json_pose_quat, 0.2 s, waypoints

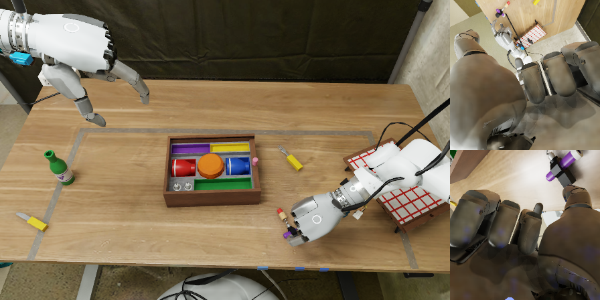R 357 -210 79, 33 16 -93, 28 -96 -7, 36, tips -66 -142 228, -62 -189 229, -31 -147 129, -10 -149 125, 9 -156 118. L 415 160 485, -1 -26 -97, 41 -88 24, 68, tips -60 126 220, -59 207 221, -20 149 122, 1 151 118, 20 157 110. Camera 26 -13 889, 59 0 -80, -1 -100 0
{"right": {"position": [0.357, -0.210, 0.079], "rotation": [0.059, -0.974, -0.132, -0.176], "gripper": 0.036, "thumb": [-0.066, -0.142, 0.228], "index": [-0.062, -0.189, 0.229], "middle": [-0.031, -0.147, 0.129], "ring": [-0.010, -0.149, 0.125], "little": [0.009, -0.156, 0.118]}, "left": {"position": [0.415, 0.160, 0.485], "rotation": [0.128, 0.970, 0.206, -0.031], "gripper": 0.068, "thumb": [-0.060, 0.126, 0.220], "index": [-0.059, 0.207, 0.221], "middle": [-0.020, 0.149, 0.122], "ring": [0.001, 0.151, 0.118], "little": [0.020, 0.157, 0.110]}}

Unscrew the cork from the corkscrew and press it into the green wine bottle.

{"right": {"position": [0.355, -0.216, 0.074], "rotation": [0.061, -0.971, -0.146, -0.179], "gripper": 0.035, "middle": [-0.031, -0.147, 0.130], "little": [0.009, -0.156, 0.117]}, "left": {"gripper": 0.071, "middle": [-0.020, 0.150, 0.122]}}
